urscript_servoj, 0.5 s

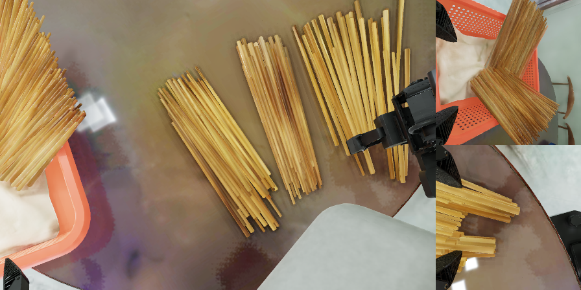R joints -64 -90 107 -127 50 -20 51, 202 -347 4, 2 -1 -100, 27 96 0, 92. L joints 20 11 30 -155 -14 75 -56, 373 345 203, 79 -20 -59, -26 -97 -2, 92. Camera 192 33 989, 17 -11 -98, -54 -84 0
servoj([-1.1108, -1.5636, 1.8612, -2.2152, 0.8800, -0.3440, 0.8948]) # right
rq_move(0) # right
servoj([0.3426, 0.1849, 0.5175, -2.7053, -0.2512, 1.3061, -0.9747]) # left
rq_move(0) # left

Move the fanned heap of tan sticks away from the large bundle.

servoj([-1.2446, -1.5551, 1.9668, -2.1802, 0.8814, -0.3849, 0.8765]) # right
